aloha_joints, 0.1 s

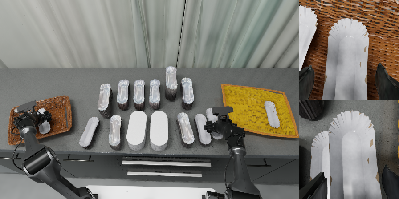R joints -12 74 -53 16 40 -20, 331 -323 112, 58 3 -82, 6 -100 1, 63. L joints 39 110 -85 -10 37 16, 390 584 64, 51 27 -82, 46 -89 -1, 73. Camera -106 -21 986, 56 2 -83, 0 -100 -2
[0.687, 1.917, -1.482, -0.178, 0.651, 0.271, 0.74, -0.207, 1.297, -0.923, 0.278, 0.692, -0.351, 0.64]

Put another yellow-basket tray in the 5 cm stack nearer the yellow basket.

[0.688, 1.949, -1.432, -0.203, 0.590, 0.295, 0.75, -0.207, 1.297, -0.923, 0.278, 0.692, -0.351, 0.59]
